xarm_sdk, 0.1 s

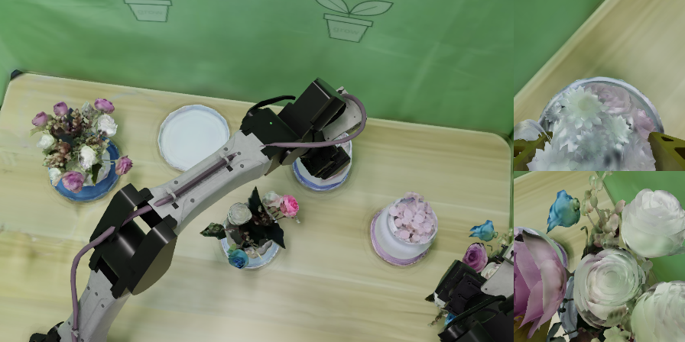R 201 -382 220, 56 -26 -79, -42 -91 0, 67. L 438 -130 109, 37 -39 -84, -73 -69 0, 61. Camera 15 -75 1081, 34 6 -94, 17 -99 0
right.set_servo_cartesian([201.3, -381.6, 219.8, -180.0, -38.0, -25.0])
right.set_gripper_position(608)
left.set_servo_cartesian([438.3, -129.5, 108.8, 179.9, -32.8, -46.6])
left.set_gripper_position(552)

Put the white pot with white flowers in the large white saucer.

right.set_servo_cartesian([201.1, -381.8, 219.9, -180.0, -38.0, -25.0])
right.set_gripper_position(240)
left.set_servo_cartesian([444.5, -133.6, 159.2, 180.6, -36.6, -47.0])
left.set_gripper_position(173)
